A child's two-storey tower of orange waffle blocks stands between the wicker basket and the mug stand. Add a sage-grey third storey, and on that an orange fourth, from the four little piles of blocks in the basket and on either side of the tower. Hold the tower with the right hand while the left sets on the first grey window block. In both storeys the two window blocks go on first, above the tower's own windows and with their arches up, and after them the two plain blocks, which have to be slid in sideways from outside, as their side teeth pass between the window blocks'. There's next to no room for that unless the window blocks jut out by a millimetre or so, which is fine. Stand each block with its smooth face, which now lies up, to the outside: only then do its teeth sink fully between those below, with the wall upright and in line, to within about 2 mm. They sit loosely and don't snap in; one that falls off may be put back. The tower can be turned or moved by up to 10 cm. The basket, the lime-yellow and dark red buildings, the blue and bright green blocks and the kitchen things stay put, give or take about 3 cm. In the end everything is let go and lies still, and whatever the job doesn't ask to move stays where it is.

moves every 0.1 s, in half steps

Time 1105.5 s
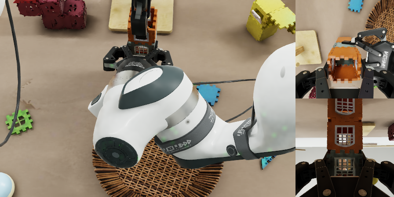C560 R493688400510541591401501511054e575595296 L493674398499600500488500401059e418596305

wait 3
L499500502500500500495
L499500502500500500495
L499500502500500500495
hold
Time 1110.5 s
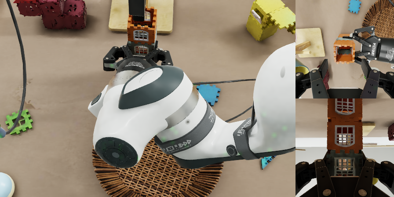C560 R493688400510541591401501511054e575595296 L492658398498600501489501401073e419596304

L506498502
L506504502
L507506501
L507506501
L507506501
L506506502
L506506502
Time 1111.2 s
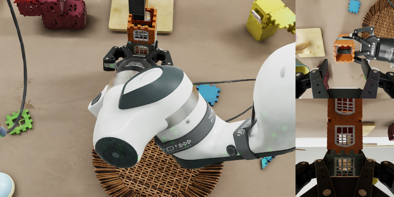C560 R493688400510541591401501511054e575595296 L492658397498600500489500401073e419596304

L506504502
L503502503
hold
hold
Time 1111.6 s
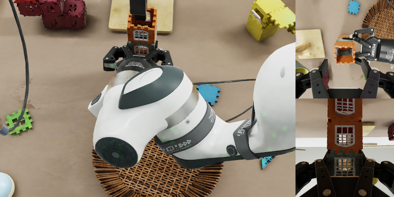C560 R493688400510541591401501511054e575595296 L493659398499600500488500401073e420596305

hold
hold
hold
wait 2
R500500500500500500514
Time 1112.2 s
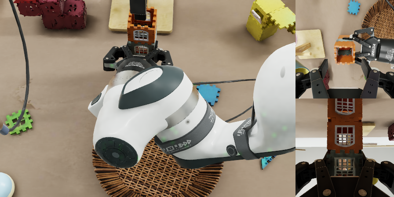C560 R493688400510541591401501511054e575595296 L493658398499600500488499401073e420597305

R500500500500500500506
R500500500500500500506
hold
hold
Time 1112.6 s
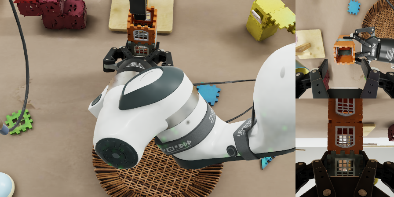C560 R494688400510541591401501511060e575595296 L493658398499600500488499401073e420597305

hold
hold
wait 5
R499498502499502502527
R499498502499502502527
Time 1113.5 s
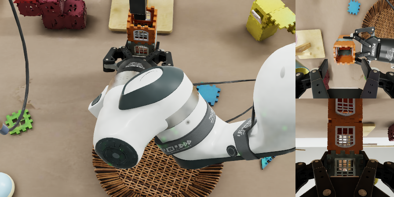C560 R493688400510541591401501511067e575595296 L493658398499600500488499401073e420597305

R499498502499502502526
R500500500500500500514
hold
hold
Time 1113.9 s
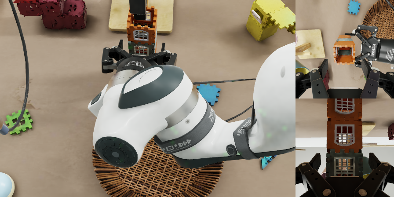C560 R493688400510541591401501511087e575595296 L493658398499600499488499401073e419596305

hold
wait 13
R498498496 L500500500501500498515
R498496493 L500500500501500498515
R497492482 L502500501501500498514
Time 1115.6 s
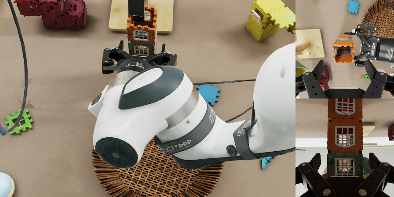C560 R493688400510541591401501511087e575595296 L493658397499600499488499401087e419596305

R496486471
R493476452 L506500502
R493466440 L505502504
R495456425 L500502503
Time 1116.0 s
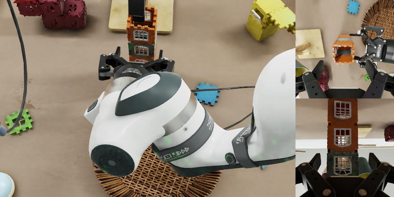C560 R492687394510542590401500510087e575593293 L493658398499600500488500401087e419596304

R496448414 L495500503
R499444408 L483500504
R500442403 L473498504500502497500
R503444409 L462498505499502489500
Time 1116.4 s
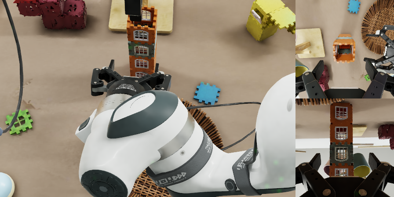C560 R490681381509543590401500510087e575588283 L491658398501600500488500401087e418595304

R504446414 L455498504497500482500
R505454431 L451500503497500469500
R506460445 L449500502496500458500
R507472464 L447500498496500452500
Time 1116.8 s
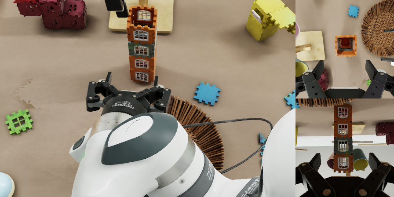C560 R489676371510542590401500511087e575585273 L485658400519598497488499401087e411591300

R505480478 L446500496495500449500
R503488490 L448500493497500448500
R499492494 L454502493498500446500
R498492496 L465510492496500445500
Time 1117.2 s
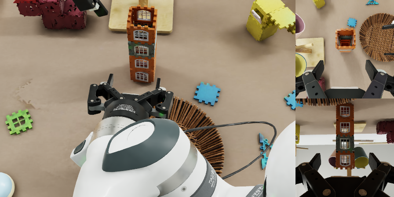C560 R490675370510541591401500511087e575584270 L477658401547588493488499401087e404587294

R497492497 L474516494496500445500
R497492497 L487528494496500445500
R497494497 L498536496496500445500
R497498497 L505542497496500445500
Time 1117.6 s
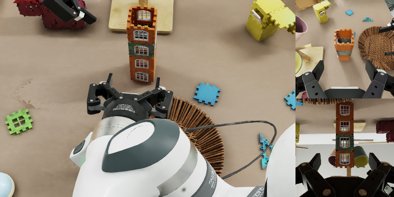C560 R490674370510540591401500511087e575584270 L473662400571570492489499401087e400586292

L511544499496500445500
L513542503497500448500
L516540506495502449500
L516532506496504461500
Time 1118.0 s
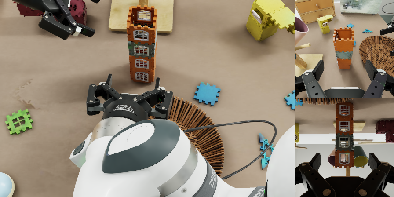C560 R490674369510540591401501511087e575584269 L473670399586551493491500400087e397588296

L517522504496506471500
L519508503498506480500
L518496500497506487500
L518488500498506490500
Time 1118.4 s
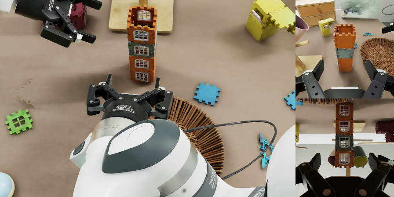C560 R490674369510540591401501511087e575584269 L473675400590544493492500400087e395591300

L517484498498506493500
L514484499498506493500
L514486499498506493500
L514486499498506493500
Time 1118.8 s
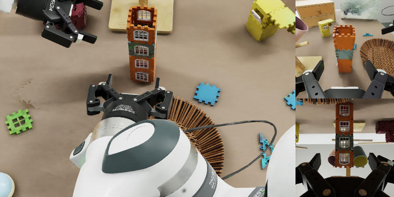C560 R490674369510540591401501511087e575584269 L474674399590543492491500400087e394591300

L512488502499506494500
L509490505
L505494507
L503498505
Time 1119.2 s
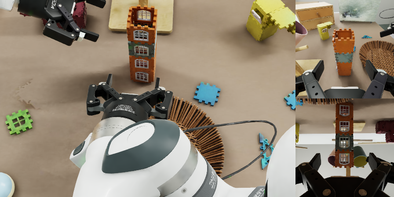C560 R490674369510540591401501511087e575584269 L475672399591540490489500401087e394591301

hold
hold
hold
hold
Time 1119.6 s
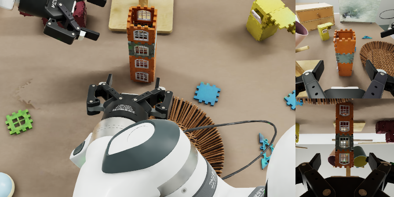C560 R490674369510540591401501511087e575584269 L475672400591540490489500401087e394592302

hold
hold
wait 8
L501500498
L504502498
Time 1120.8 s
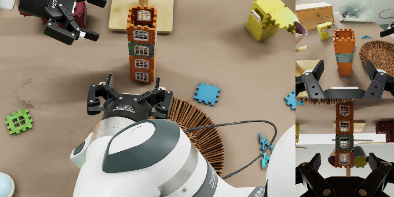C560 R490674369510541591401501511087e575584269 L475673400591540490488500401087e394592302

L515506497499500502489
L523510498499498502489
L533516498499498502490
L540522499
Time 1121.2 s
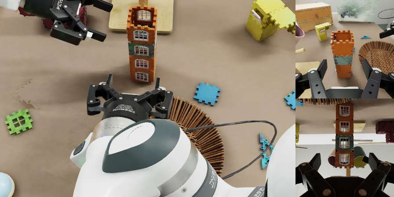C560 R490674369510541591401501511087e575584269 L478673398591541488487500401076e395592302

L543528502
L546530504
L547530506498494499500
L546530507498494499500
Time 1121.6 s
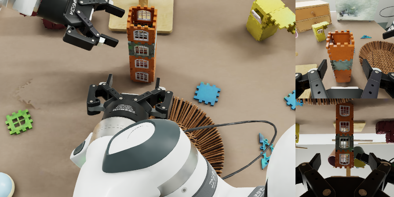C560 R490674369510541591401501511087e575584269 L485676397590542487486501401076e396593303

L535524508497492497500
L531522510498492496500
L529518512498492496500
L529518512500492497500
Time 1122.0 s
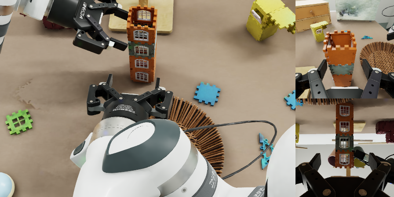C560 R490674369510541591401501511087e575584269 L489678397590542487486500401076e397593305

L525516511500494497500
L522516511500494497500
L521514512500494497500
L521514512500492497500
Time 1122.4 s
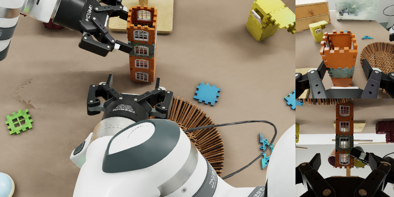C560 R490674369510541591401501511087e575584269 L491679396590542487486500401076e398594305

L523514514500492497500
L521514512500494497500
L519514511500494497500
L515512513500494497500
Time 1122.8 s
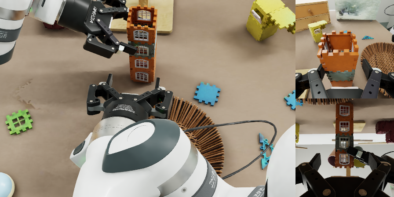C560 R490674369510541591401501511087e575584269 L493680396590542487486500401076e399594306

L511510515500494497500
L508508515500494497500
L507506516500494497500
L507506516500492497500
L507506516500492497500
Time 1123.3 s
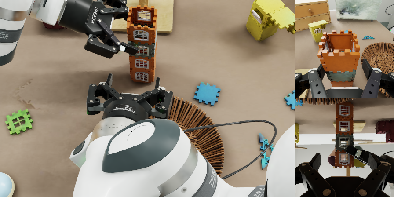C560 R490674369510541591401501511087e575584269 L494681396590542488487500401076e399594306

L507506514498494496500
L506504508
L503502505
L502498504
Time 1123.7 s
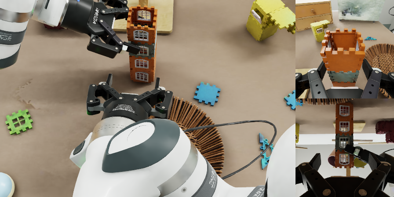C560 R490674369510541591401501511087e575584270 L494682397591541490489499401076e399595307

L500496503
hold
hold
hold
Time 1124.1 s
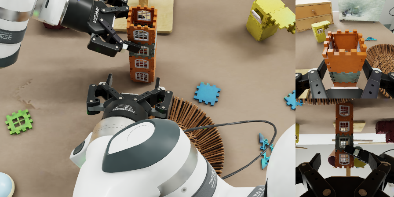C560 R490674369510541591401501511087e575584270 L495681398591541490489499401076e399595307

hold
hold
hold
hold
hold
hold
hold
hold
L500500497
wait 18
L498500499502500501491
L498500499502500501491
L498500499500500500492
hold
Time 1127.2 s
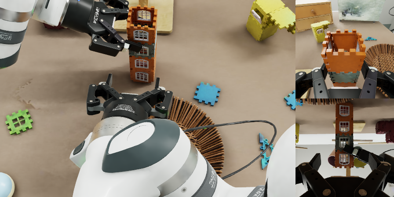C560 R490674369510541591401501511087e575584270 L495681397591541490489500401067e399595307

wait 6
L500500500500500500493
L500498500500500500493
L500498500500500500493
hold
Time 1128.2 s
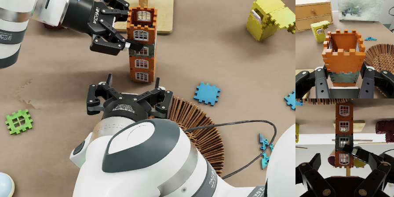C560 R490674369510541591401501511087e575584270 L495681397591541490489500401060e399595307

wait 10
L500500500500500500495
L500500500500500500495
L500500500500500500495
hold
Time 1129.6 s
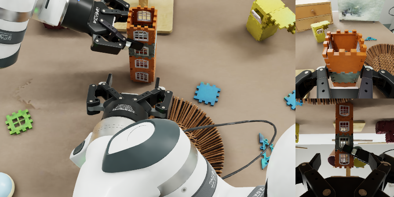C560 R490674369510541591401501511087e575584270 L495681397591541490489500401055e399595307

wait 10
L500500500500500500505
L500500500500500500505
L500500500500500500505
hold
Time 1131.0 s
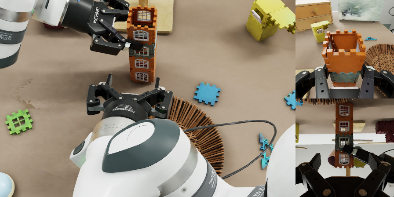C560 R490674369510541591401501511087e575584270 L495681397591541490489500401060e399595307

hold
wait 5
L500500500500500500513
L500500500500500500513
L500500500500500500512
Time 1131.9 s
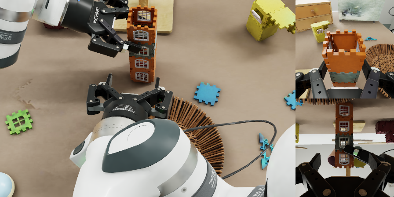C560 R490674369510541591401501511087e575584270 L495681397591541490489500401073e399595307

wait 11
L500496500
L500492500
L500478500
L502468501
L503458500
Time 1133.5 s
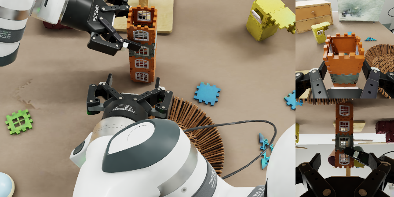C560 R490674369510541591401501511087e575584270 L495679397591541490489501401073e399594306

L503452500
L504458501
L503466503
L503480503
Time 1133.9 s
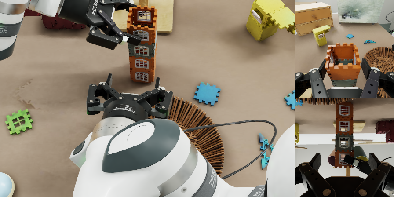C560 R490674369510541591401501511087e575584270 L495674397590541490489502401073e399592303

L502488504
L502494504
L502496504
L502496504
L502496504
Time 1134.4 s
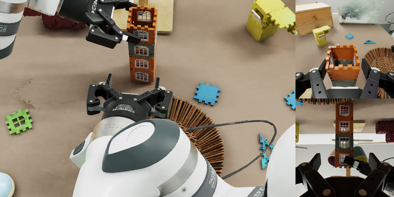C560 R490674369510541591401501511087e575584270 L495673397591541490489501401073e400592303

L503496505
L503496505
L503496505
L503500503
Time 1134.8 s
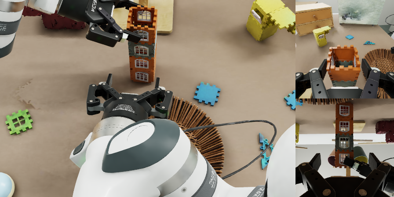C560 R490674369510541591401501511087e575584270 L495672397591541490489500401073e399592303

L503502503
L502504501
L500504503
L500504503
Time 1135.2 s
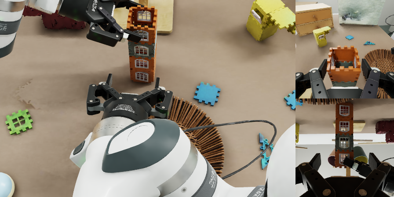C560 R490674369510541591401501511087e575584270 L495672397591541490489500401073e399592303

hold
hold
hold
hold
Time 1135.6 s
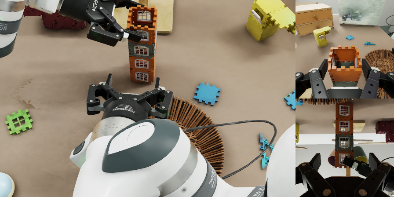C560 R490674369510541591401501511087e575584270 L495672398591540490489499401073e399593303

hold
L498500499502500501494
L498500499502500501494
L498500499500500500494
hold
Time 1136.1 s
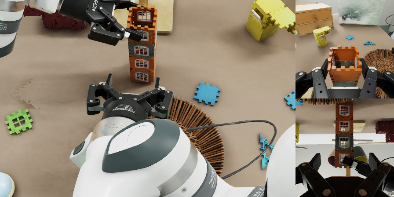C560 R490674369510541591401501511087e575584270 L495673398591541490489500401067e399593303

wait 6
L501500498500500500493
L501500498500500500493
L501500498500500500494
hold
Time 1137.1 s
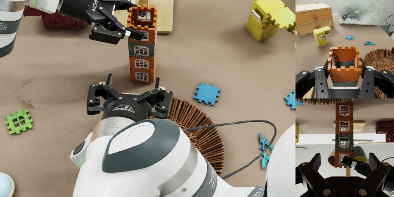C560 R490674369510541591401501511087e575584270 L495673398591541490489500401060e399593303

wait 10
L498500499500500500495
L498500499500500500495
L498500499500500500495
hold
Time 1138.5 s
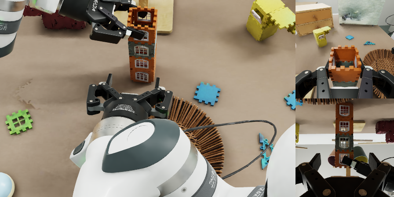C560 R490674369510541591401501511087e575584270 L495673397591541490489500401055e399593303

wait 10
L500500500502500501505
L500500500502500501505
L500500500502500501505
hold
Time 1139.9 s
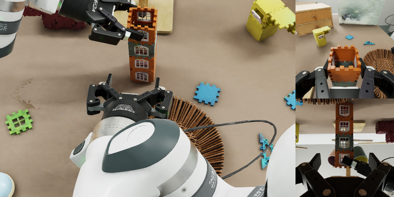C560 R490674369510541591401501511087e575584270 L495672397591541490489500401060e399592303

hold
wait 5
L500502503500500500515
L500502503500500500515
L500502503500500500514
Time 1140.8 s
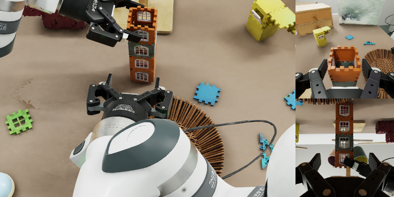C560 R490674369510541591401501511087e575584270 L495672397591541490489500401075e399592303

hold
hold
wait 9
L496500502500500500512
L490496502500500500512
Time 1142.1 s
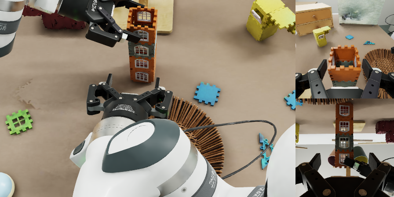C560 R490674369510541591401501511087e575584270 L495672397591541490489500401082e399592303

L473488504500500500511
L459480505
L441468505
L426458501
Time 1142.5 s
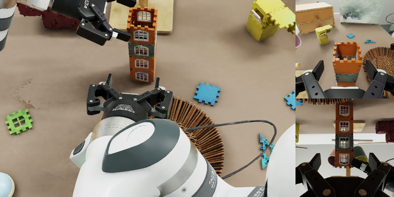C560 R490674369510541591401501511087e575584270 L490672399591541491490500401087e398592303

L424452497500502503500
L425448493499502507500
L442446485502502520500
L455444478500502531500
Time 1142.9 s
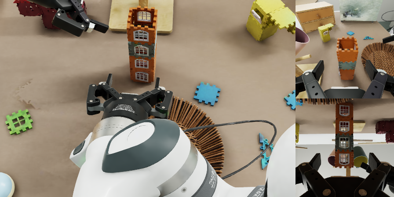C560 R490674369510541591401501511087e575584270 L479667401588546491489502401087e397590299

L471440473500500544500
L477436468501498552500
L483436467501496558500
L484438469503496559500
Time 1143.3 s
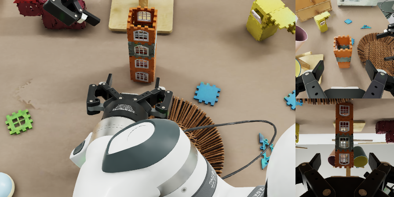C560 R490674369510541591401501511087e575584270 L476659398573567492487502401087e401586290

L482442472503494559500
L481446473501494558500
L478448474501494558500
L478448474501494558500
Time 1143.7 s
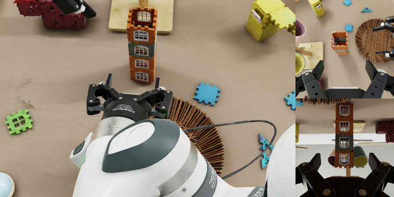C560 R490674369510541591401501511087e575584270 L473651395549587496487503401087e405583284

L479448475501494558500
L482448475501494558500
L485450477501494555500
L487454478501496555500
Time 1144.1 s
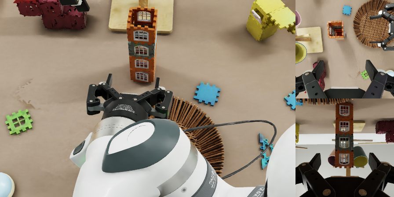C560 R490674369510541591401501511087e575584270 L470644392521598500487503401087e407583283

L492466485498496546500
L495478493498494537500
L500492500496494523500
L500500503494496513500
